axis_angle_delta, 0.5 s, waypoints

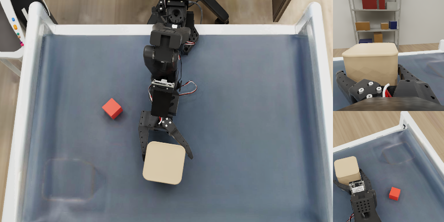R 275 -24 51, 99 -11 -6, -11 -99 0, 79. Camera 356 18 712, -26 -3 -96, -8 100 -1

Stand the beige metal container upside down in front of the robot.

position: 0.2 0.2 -0.5; rotation: -0.08 -0.99 0.08 2.5; gripper: 10.0
